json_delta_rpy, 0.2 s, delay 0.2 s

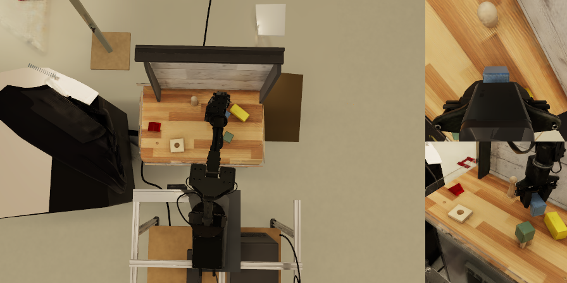R 326 -31 60, 0 1 -100, 84 -55 0, 29. Camera 98 -7 1287, 11 0 -99, 2 -100 0

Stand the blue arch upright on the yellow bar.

{"arm": {"position": {"x": 1.7, "y": -18.4, "z": -0.6}, "rotation": {"roll": 0.2, "pitch": 0.3, "yaw": -0.6}, "grip": 0.38}}
